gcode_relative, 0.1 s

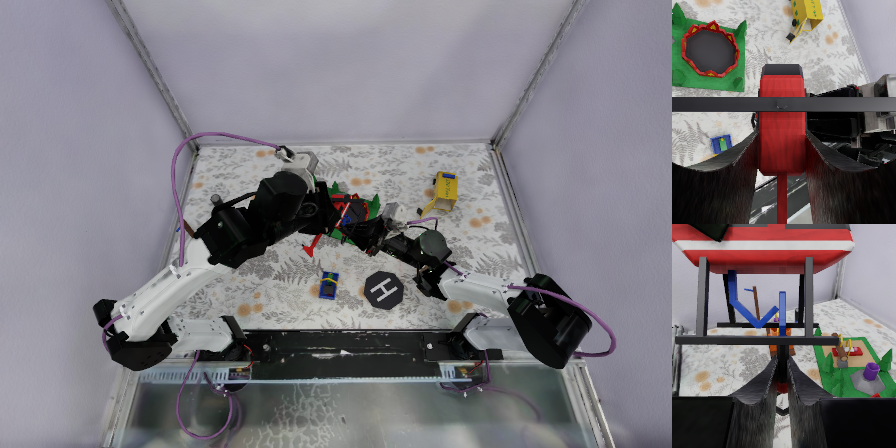R 230 2 268, 39 89 23, 92 -40 -3, 9. L 213 35 362, 69 -54 -48, -36 -83 42, 34. Camera -170 14 965, 51 2 -86, 0 -100 -2

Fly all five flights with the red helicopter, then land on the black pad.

T1 G91 G1 X-1.6 Y0.6 Z0.7 A0.0 B0.0 C0.0 S0.0
T2 G91 G1 X0.0 Y0.0 Z0.0 A0.0 B0.0 C0.0 S0.0
